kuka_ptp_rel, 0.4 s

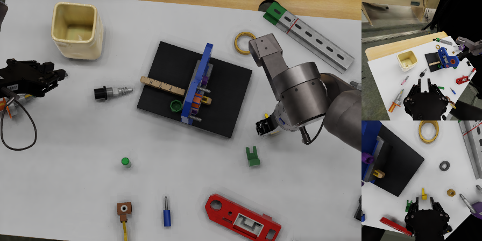R joints 61 38 -97 -85 118 51 -45, 373 -167 26, 0 1 -100, 40 -92 -1, 37. L joints -8 77 36 -111 -81 29 -8, 401 237 171, 45 -55 -70, -46 -82 35, 21. Camera 149 -7 1087, 20 2 -98, 10 -99 0

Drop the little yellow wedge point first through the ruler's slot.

R: PTP_REL {A1 0.24, A2 -0.88, A3 -2.05, A4 1.59, A5 -1.40, A6 -1.31, A7 2.36}
R: GRIP(33.3)
L: GRIP(22.5)
